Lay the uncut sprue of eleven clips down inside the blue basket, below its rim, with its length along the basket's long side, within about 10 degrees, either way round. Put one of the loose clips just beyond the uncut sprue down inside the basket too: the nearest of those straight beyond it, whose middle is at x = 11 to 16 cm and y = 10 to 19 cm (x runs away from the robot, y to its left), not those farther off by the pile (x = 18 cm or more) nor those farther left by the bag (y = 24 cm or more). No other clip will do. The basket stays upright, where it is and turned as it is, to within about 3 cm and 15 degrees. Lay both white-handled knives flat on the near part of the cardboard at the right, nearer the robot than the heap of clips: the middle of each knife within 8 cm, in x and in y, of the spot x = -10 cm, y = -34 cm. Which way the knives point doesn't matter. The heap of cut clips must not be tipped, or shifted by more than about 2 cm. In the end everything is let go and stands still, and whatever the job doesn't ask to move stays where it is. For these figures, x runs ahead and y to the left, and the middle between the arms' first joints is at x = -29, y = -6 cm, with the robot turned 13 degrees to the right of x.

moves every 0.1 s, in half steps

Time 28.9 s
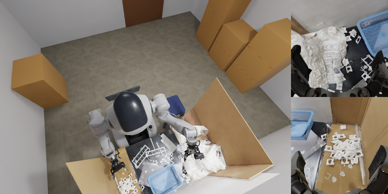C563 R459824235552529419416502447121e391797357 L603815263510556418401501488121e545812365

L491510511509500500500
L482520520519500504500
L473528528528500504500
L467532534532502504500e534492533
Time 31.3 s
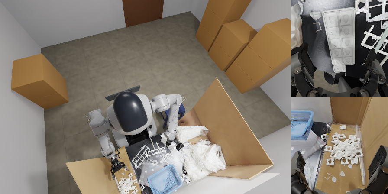C563 R459824235552529419416502447121e391797357 L568855306516597480422500438100e573791395

L492508507500494500500
L489508508500494500500e469516510
L491508509500494500500e464518512
L488508509499492502500
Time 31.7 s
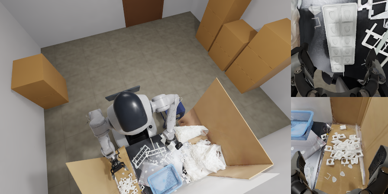C563 R459824235552529419416502447121e391797357 L566857308518597481425500434100e568794397

L491506509499492502500
L492506507
L496502503e474512506
Le477510503
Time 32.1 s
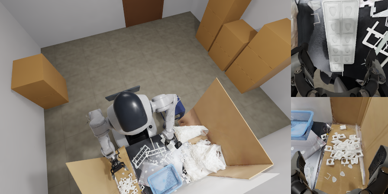C563 R459824235552529419416502447121e391797357 L565858309518597481426500433100e565795398

hold
hold
hold
L493514505500498500494
L485528510500498500494
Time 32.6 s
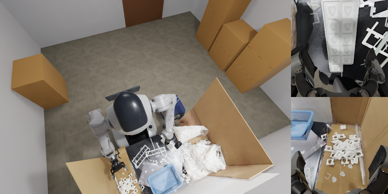C563 R459824235552529419416502447121e391797357 L565860309518596480427500432097e562796399

L481538514502500501495
L482536513e440518513
L484532512e434518511
L491518509
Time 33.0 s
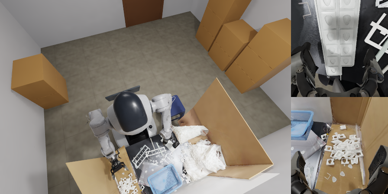C563 R459824235552529419416502447121e391797357 L561866311517597481426500432094e553798401

L498514503
L500516500
L499518502e461510501
L496518503e456510501
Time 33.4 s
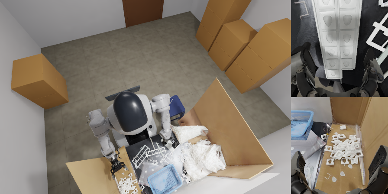C563 R459824235552529419416502447121e391797357 L561869311517597481426500433094e549800401

L498516503
L501514503
L502514501
L500510500e478504499
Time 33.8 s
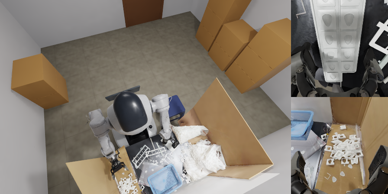C563 R459824235552529419416502447121e391797357 L561871311518597481427500432094e546800401

L500504500500500500460e479504500
L499502502500498500460
L499502502500500500460
L497502501500500500460
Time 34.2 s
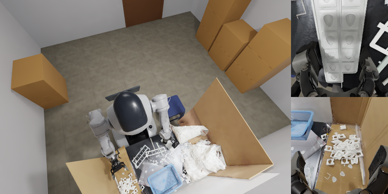C563 R459824235552529419416502447121e391797357 L561871311518596481427500432077e544801401

L497502501500500500460
L497502501500500500460
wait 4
L497476496500502500490
L498450492500504500490
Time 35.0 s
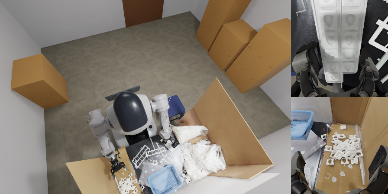C563 R459824235552529419416502447121e391797357 L560869312517597482426500432077e545801400

L500426475498514499490
L500418463498522499490
L500426447497530498490e561506461
L499440440497534498490e635474442
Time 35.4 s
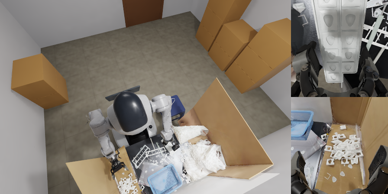C563 R459824235552529419416502447121e391797357 L559855304512597479416499445077e556801395

L497458439497536498490
L506468439498542492490
L495480440499540497490e564484435
L497482439499538497490e557484435
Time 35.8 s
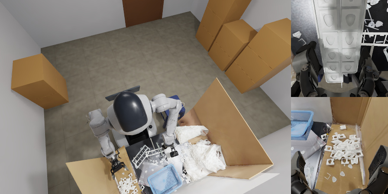C563 R459824235552529419416502447121e391797357 L557849292506597475404499472077e574796382

L500486438499538497490
L498488437498538499490
L498492437498536499490e532484438
L496496438498536499490e536478435
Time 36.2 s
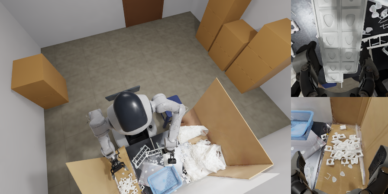C563 R459824235552529419416502447121e391797357 L556848280499597474400499500077e580795370

L500498438499538497490
L498498437498538499490
L494498437498536499490e519480437
L496498438498536499490e523472435
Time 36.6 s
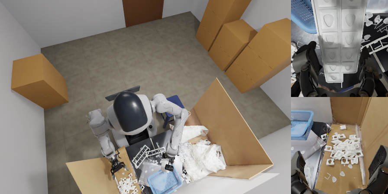C563 R459824235552529419416502447121e391797357 L554848268492597475404499529077e583792357

L500498438499538497490
L498498437499536497490
L493498439498536499490
L493498439500536500490e506468432
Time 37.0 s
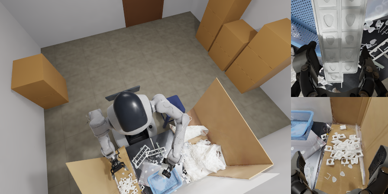C563 R459824235552529419416502447121e391797357 L553849255485597479416500555077e583789344

L494498437500536500490e505462429
L498498437499536497490
L496498438498536499490
L493498439500536500490
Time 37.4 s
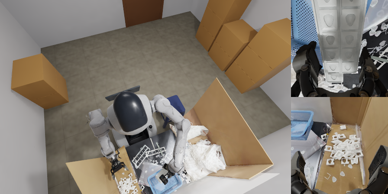C563 R459824235552529419416502447121e391797357 L551849243480597484435500576077e581783330

L495500440500534500490e480462429
L495502440498532499490e475458429
L501514445499524497490
L499526449501516498490
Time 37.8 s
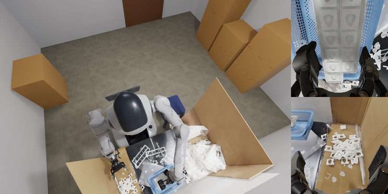C563 R459824235552529419416502447121e391797357 L550851232477596488453500588077e575778317

L498544462500508500490
L498550474
L501536489e480486475
L500528496e488484480
